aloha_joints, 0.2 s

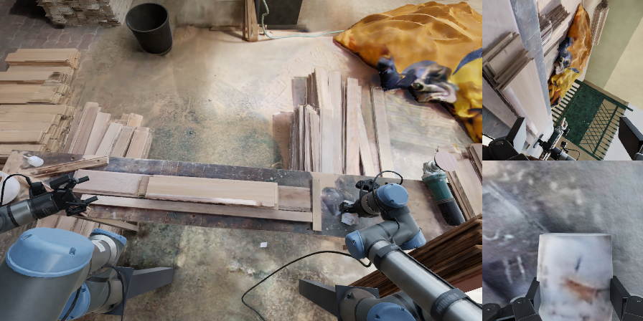R joints -68 -89 -143 -38 90 29, 360 -481 13, -1 0 -100, -15 -99 0, 65. L joints -14 -71 -135 -121 44 38, 342 515 214, 57 -74 -36, 55 1 84, 87. Camera 154 -26 1013, 38 3 -92, 7 -100 0
[-0.237, -1.246, -2.353, -2.116, 0.765, 0.671, 1.00, -1.194, -1.560, -2.488, -0.664, 1.572, 0.506, 0.74]

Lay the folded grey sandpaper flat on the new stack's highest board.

[-0.237, -1.246, -2.353, -2.116, 0.765, 0.671, 1.00, -1.194, -1.502, -2.462, -0.748, 1.573, 0.506, 0.28]
